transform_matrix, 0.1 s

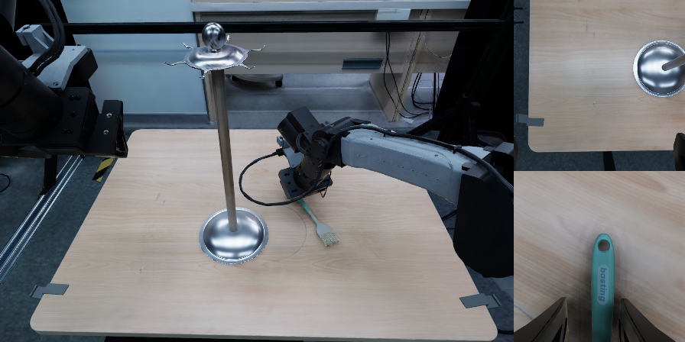R 483 55 19, 39 19 -90, 43 -90 -1, 34. L 274 356 309, 48 0 -88, 0 -100 0, 98. Camera -41 118 557, 74 4 -67, 3 -100 -2
right matrix: 0.814 0.429 0.390 0.483 0.385 -0.903 0.191 0.055 0.434 -0.005 -0.901 0.019; gripper: 0.034
left matrix: 0.878 0.005 0.478 0.274 0.004 -1.000 0.002 0.356 0.478 0.001 -0.878 0.309; gripper: 0.098

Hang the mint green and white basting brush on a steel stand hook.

right matrix: 0.815 0.437 0.381 0.484 0.393 -0.900 0.190 0.051 0.426 -0.005 -0.905 0.013
left matrix: 0.878 0.005 0.479 0.274 0.004 -1.000 0.002 0.356 0.479 0.001 -0.878 0.309
